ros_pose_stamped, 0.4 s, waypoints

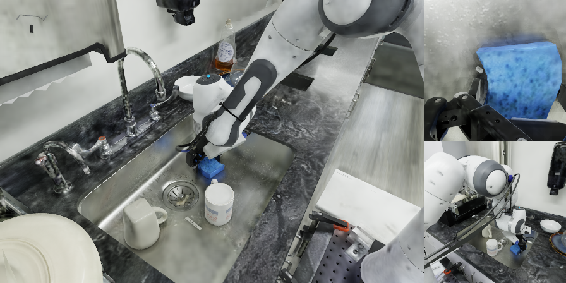R 583 -86 -138, -1 -3 -100, 32 95 -3, 87. Camera 194 451 545, 43 -62 -65, -80 -60 5
pose: {position: {x: 0.5828, y: -0.0863, z: -0.1380}, orientation: {x: -0.164, y: -0.986, z: 0.014, w: 0.003}}
gripper: {position: 0.0874}

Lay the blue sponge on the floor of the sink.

pose: {position: {x: 0.5866, y: -0.0906, z: -0.1294}, orientation: {x: -0.164, y: -0.986, z: 0.015, w: 0.001}}
